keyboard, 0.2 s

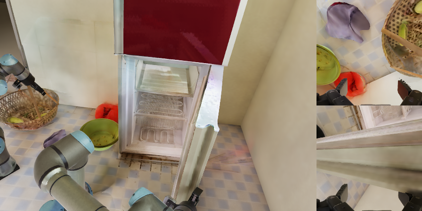R 239 832 490, 45 58 68, 33 -81 48, 88. L -703 885 1248, 26 90 35, -80 -1 60, 87. Camera 1297, 6 59 80, 99 -11 0

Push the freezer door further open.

R> a12 r1 w3 e1
